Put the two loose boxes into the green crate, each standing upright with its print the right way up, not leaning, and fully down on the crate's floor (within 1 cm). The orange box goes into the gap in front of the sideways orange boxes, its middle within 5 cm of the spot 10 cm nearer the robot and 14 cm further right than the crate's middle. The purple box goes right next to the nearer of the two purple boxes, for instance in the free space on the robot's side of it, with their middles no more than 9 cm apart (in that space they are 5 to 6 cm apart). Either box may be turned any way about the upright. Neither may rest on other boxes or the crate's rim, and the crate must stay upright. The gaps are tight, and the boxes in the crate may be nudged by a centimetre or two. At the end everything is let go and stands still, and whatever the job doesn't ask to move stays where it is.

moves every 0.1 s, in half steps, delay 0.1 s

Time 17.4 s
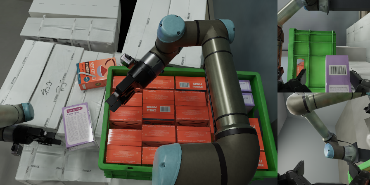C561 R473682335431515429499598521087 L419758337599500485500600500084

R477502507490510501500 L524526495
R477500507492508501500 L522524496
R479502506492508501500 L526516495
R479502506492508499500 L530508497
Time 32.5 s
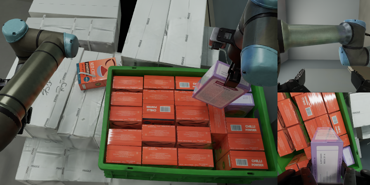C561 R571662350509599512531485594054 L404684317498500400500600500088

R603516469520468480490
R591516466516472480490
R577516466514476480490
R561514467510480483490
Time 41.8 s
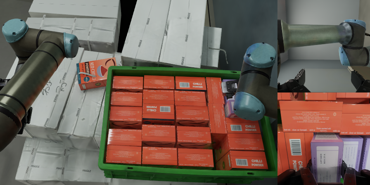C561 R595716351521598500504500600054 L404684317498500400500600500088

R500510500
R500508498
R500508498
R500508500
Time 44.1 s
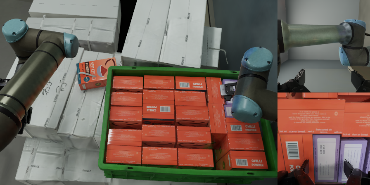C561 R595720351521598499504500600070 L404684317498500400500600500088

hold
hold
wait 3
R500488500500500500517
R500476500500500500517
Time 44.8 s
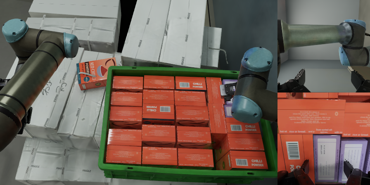C561 R595720351521598500504500600071 L404684317498500400500600500088

R500466502500500500516
R500464502
R500476502
R500486500
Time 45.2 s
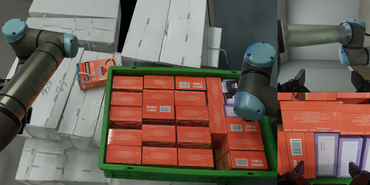C561 R595714351521598499504500600087 L404684317498500400500600500088

hold
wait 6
R494484501
R474442503
R450388501
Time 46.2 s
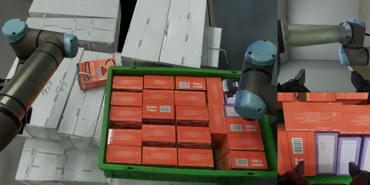C561 R593711351521598499504500600087 L404684317498500400500600500088

R433354493
R434358485
R452398483
R475450491
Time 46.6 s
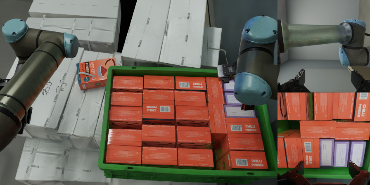C561 R582686349521598500504500600087 L404684317498500400500600500088

R494488497
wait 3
L501508508504500502500
L505528528512502503500
L510558557525504503500
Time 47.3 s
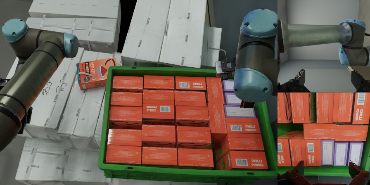C561 R581685349521598500504500600087 L404685319498502400500600502088

L516586591535504504500
L524610624547504507500
L533628657557502508500
L542638687565502509500
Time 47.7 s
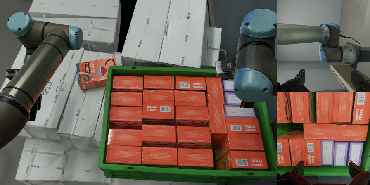C561 R581685349521598500504500600087 L408703339495529404496596529088

L549640712569500509500
L557634731573496508500
L563624745575494506500
L567606750575490504500
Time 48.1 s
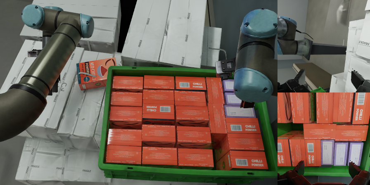C561 R581685349521598500504500600087 L418727379495568427492573568088

L569586746573490502500
L569564732568488499500
L567546712562488497500
L560530685554486496500
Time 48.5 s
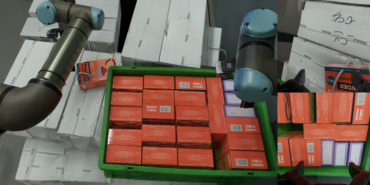C561 R581685349521598500504500600087 L430740422499593463486537592088

L551518651544488495500
L538510613534492496500
L524506570520496498500
L509504529510498499500
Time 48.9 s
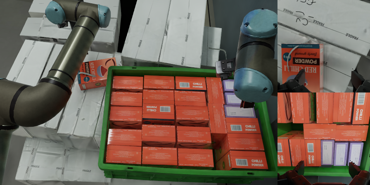C561 R581685349521598500504500600087 L438742444502599485481515597088

L503504508
hold
L500496500
L500496500
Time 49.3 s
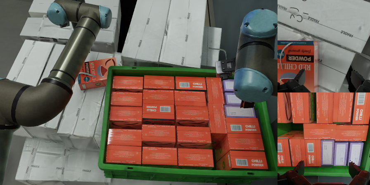C561 R581685349521598500504500600087 L438743445503599486481514597088

L500496500
hold
hold
L496510502500500500467
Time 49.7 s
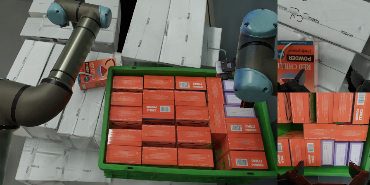C561 R581685349521598500504500600087 L438742445503599486481514597088

L490522503500500500467
L486532504500500500467
L484540500498500500483
L486540502
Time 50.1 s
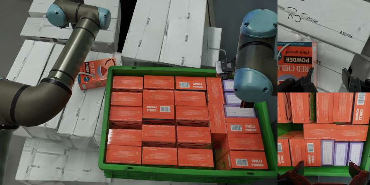C561 R581685349521598500504500600087 L437745446503599487481513597055

L486540502
L486540502
L488530499
L492532499498500500496
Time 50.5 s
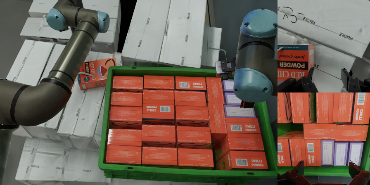C561 R581685349521598500504500600087 L435751446503599487481514597055

L494534499
L496544498
L494542499
L496534498
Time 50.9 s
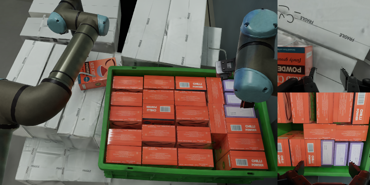C561 R581685349521598500504500600087 L434756446503599486481514597051

L496532498
L498536498
L498544498
L498540498
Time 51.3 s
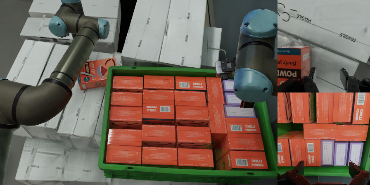C561 R581685349521598500504500600087 L434761446503599486481514597051

L496528486
L497516474500496502500
L490506467500492502500
L485498473500486500500
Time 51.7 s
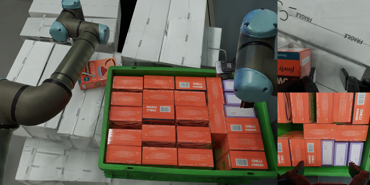C561 R581685349521598500504500600087 L433764443503599487478514597051

L486500483500490500500
L484502482498488500500
L484500480500488500500
L486502481498490500500
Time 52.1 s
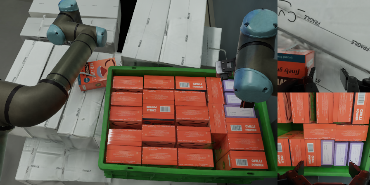C561 R581685349521598500504500600087 L431764440504599487471514595051

L484502482500490500500
L484502480500488500500
L484504480500490500500
L486502479498488500500
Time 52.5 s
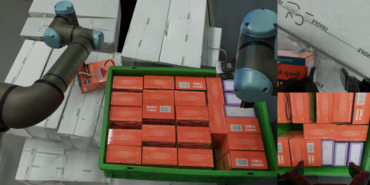C561 R581685349521598500504500600087 L428764436505599487465514593051

L485502477498488500500
L488502479500488500500
L488500479500490500500
L485502477500488500500
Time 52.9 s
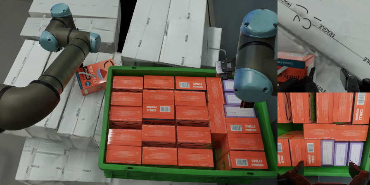C561 R581685349521598500504500600087 L427764433506599488459514590051

L488502479498490500500
L486502479500490500500
L487502477500488500500
L488502479500490500500
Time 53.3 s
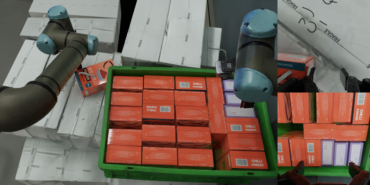C561 R581685349521598500504500600087 L424764429507599488453514587051

L490502479498488500500
L489502475498488500500
L491502477500488500500
L491500477500490500500
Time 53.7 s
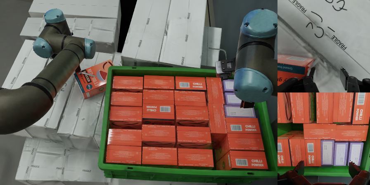C561 R581685349521598500504500600087 L423764425508599488446514583051

L491502477500488500500
L491502477498490500500
L489502477500490500500
L489502475500488500500
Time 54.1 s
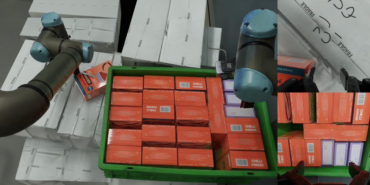C561 R581685349521598500504500600087 L422764422508599489442514580051

L489502477500490500500
L494502479498490500500
L495502474498488500500
L495502476498488500500
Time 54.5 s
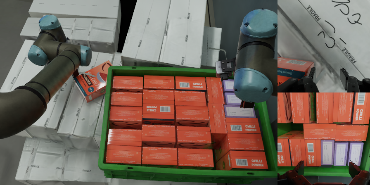C561 R581685349521598500504500600087 L420764418509599489436514576051

L495500476500488500500
L493500475500488500500
L493502477500490500500
L493502477500490500500
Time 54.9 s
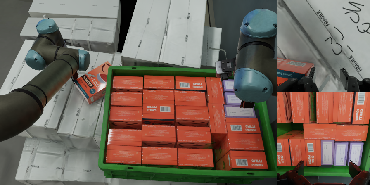C561 R581685349521598500504500600087 L420764414510599490431514571051

L495502474500488500500
L495502474500490500500
L497502476498490500500
L497502474498488500500
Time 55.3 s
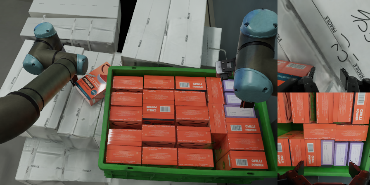C561 R581685349521598500504500600087 L419764410510599491427514567051

L497502476498490500500
L499502476500490500500
L499502474500488500500
L499502476500488500500
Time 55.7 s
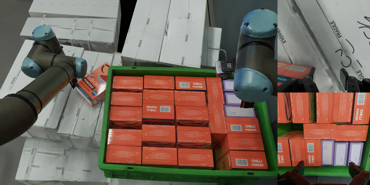C561 R581685349521598500504500600087 L419764406511599491422514561051

L501502476500490500500
L501502474500490500500
L501502476500490500500
L504502477498490500500
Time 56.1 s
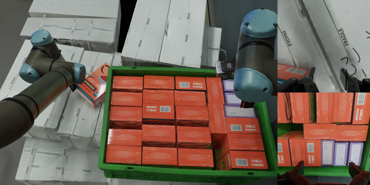C561 R581685349521598500504500600087 L418764402511599492418514555051

L505502475500488500500
L504500477500490500500
L504500477500490500500
L503500475498490500500
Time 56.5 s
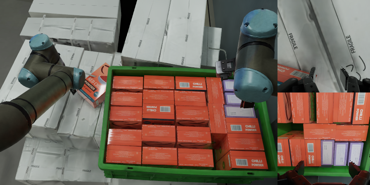C561 R581685349521598500504500600087 L419764398512599493415514550051

L503502475500490500500
L504502477500490500500
L505502475500488500500
L504500477498490500500
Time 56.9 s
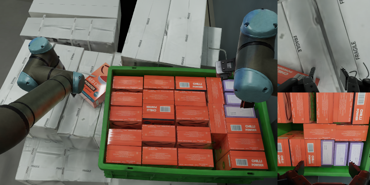C561 R581685349521598500504500600087 L420764394512599494411514544051

L498496486500494500500
L491492493500496500500
L491482495
L494474497
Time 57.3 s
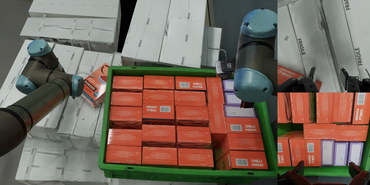C561 R581685349521598500504500600087 L419762392513599494410514541051

L498468498
L500466500
L500466500
L500468500
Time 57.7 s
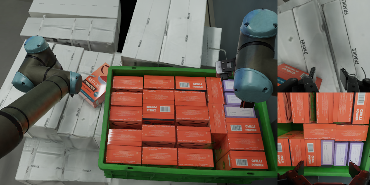C561 R581685349521598500504500600087 L419757392513599494410514541051

L500466500
L498470500
L498480500
L500492500
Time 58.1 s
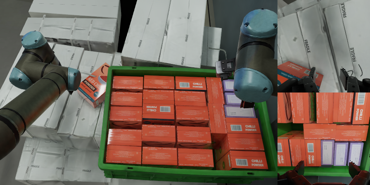C561 R581685349521598500504500600087 L419751392513599494410514541051

hold
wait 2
L501502512500506500500
L505502524500510500500
L505504532500514500500
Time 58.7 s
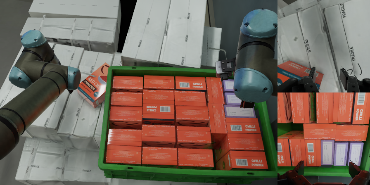C561 R581685349521598500504500600087 L419751394513599494411514543051

L505508530498514500500
L507508531500516500500
L507508531500516500500
L504506522500510500500
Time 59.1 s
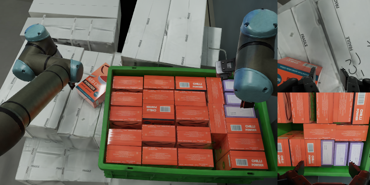C561 R581685349521598500504500600087 L421751399512599493415514551051

L504506522498510502500
L505508526498512502500
L508508533498516500500
L507508531500516500500
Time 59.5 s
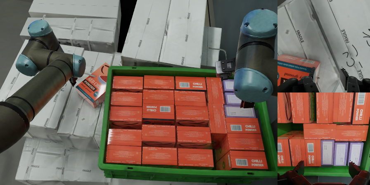C561 R581685349521598500504500600087 L422751404511599492419514557051

L507508529500514500500
L505508530500514500500
L507508523498510500500
L506518517498508500500
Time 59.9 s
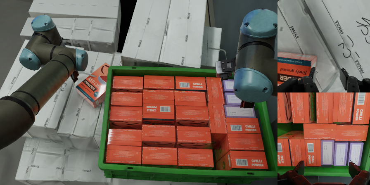C561 R581685349521598500504500600087 L423752410511599491424514564051

L504528514498508500500
L504534514500508500500
L504534516500508500500
L503526512
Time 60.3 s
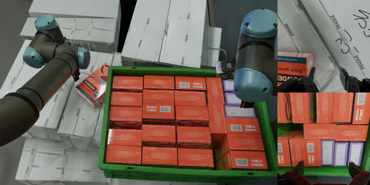C561 R581685349521598500504500600087 L423756412511599491427514567051

L503530506
L500530500
L500540498
L500540498
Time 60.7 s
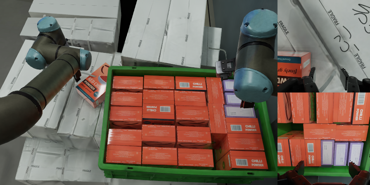C561 R581685349521598500504500600087 L424760413511599491427514567051

L505528491
L512516485
L510508477498496502500
L502502478500490500500
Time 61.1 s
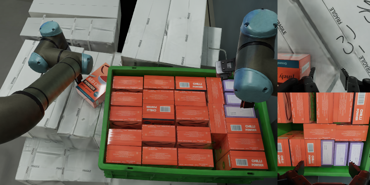C561 R581685349521598500504500600087 L425764411510599490427514567051

L491500475500486500500
L491500475500486500500
L491500473500486500500
L493502473500486500500
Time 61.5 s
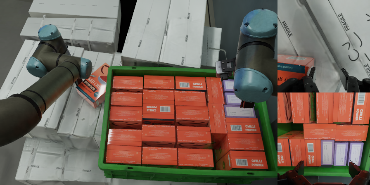C561 R581685349521598500504500600087 L424764407511599491422514561051

L493502473500486500500
L493502473500484500500
L495502472500484500500
L497502470500484500500
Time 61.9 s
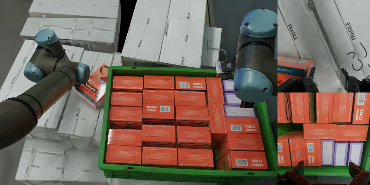C561 R581685349521598500504500600087 L423764402512599493416514553051

L497502472498486500500
L499502472498486500500
L501504472498486500500
L501502472500486500500
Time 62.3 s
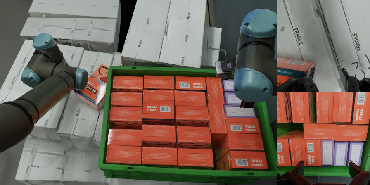C561 R581685349521598500504500600087 L422764398512599494412514545051

L496498480500490500500
L491494491
L492482499
L494474499
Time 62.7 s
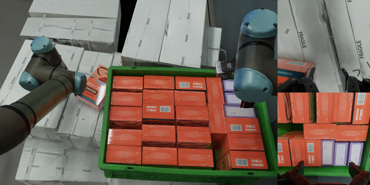C561 R581685349521598500504500600087 L421763395513599494410514541051

L498466500
L498468500
L498466500
L500466500
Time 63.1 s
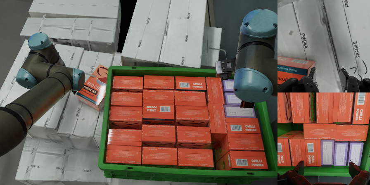C561 R581685349521598500504500600087 L421757395513599494410514541051

L500466500
L500470500
L500480500
L500492500
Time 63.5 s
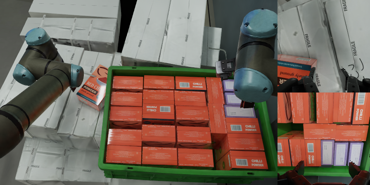C561 R581685349521598500504500600087 L421751395513599494410514541051

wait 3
L505498508
L519494526498500500500
L544490554496502500500
L569488575492504501500
